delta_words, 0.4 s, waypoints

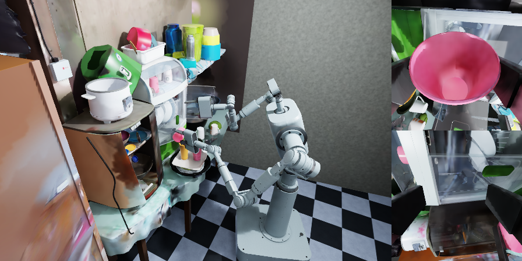R -59 744 1516, -97 14 21, 14 99 -4, 86. L -122 901 1394, -69 14 71, -15 -99 6, 73. Base. Camera 1238, 0 52 85, 100 0 0

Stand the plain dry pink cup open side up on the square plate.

R tipaway 0 close 1 L right 17 down 28 near 28 tipnear 20 cw 13 tipleft 11 close 4
